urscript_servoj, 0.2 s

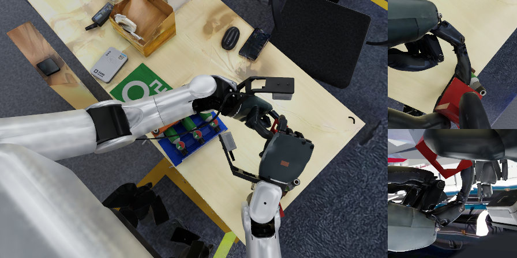R joints -24 -6 46 -95 76 -7 21, 454 -66 292, 80 22 -56, 51 24 83, 43, tips 23 92 131, 3 154 142, -23 94 76, -48 99 82, -69 120 74. L joints -44 -9 -26 -53 29 -19 38, 453 -70 272, -36 -93 -9, -76 24 60, 36, tips 20 -63 79, 10 -141 140, -18 -102 65, -33 -120 76, -54 -128 64. Camera 180 -41 901, 23 20 -95, 66 -75 0
servoj([-0.4234, -0.0985, 0.8049, -1.6558, 1.3229, -0.1136, 0.3750]) # right
rq_move(142) # right
set_thumb([0.023, 0.092, 0.131]) # right
set_index([0.003, 0.154, 0.142]) # right
set_middle([-0.023, 0.094, 0.076]) # right
set_ring([-0.048, 0.099, 0.082]) # right
set_little([-0.069, 0.120, 0.074]) # right
servoj([-0.7686, -0.1519, -0.4592, -0.9302, 0.5074, -0.3402, 0.6684]) # left
rq_move(179) # left
set_thumb([0.020, -0.063, 0.079]) # left
set_index([0.010, -0.141, 0.140]) # left
set_middle([-0.018, -0.102, 0.065]) # left
set_ring([-0.033, -0.120, 0.076]) # left
set_little([-0.054, -0.128, 0.064]) # left

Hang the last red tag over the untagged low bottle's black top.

servoj([-0.4245, -0.0983, 0.8060, -1.6533, 1.3212, -0.1219, 0.3689]) # right
rq_move(255) # right
servoj([-0.7685, -0.1524, -0.4589, -0.9261, 0.5048, -0.3420, 0.6645]) # left
rq_move(132) # left
set_thumb([0.020, -0.061, 0.078]) # left
set_index([0.010, -0.149, 0.142]) # left
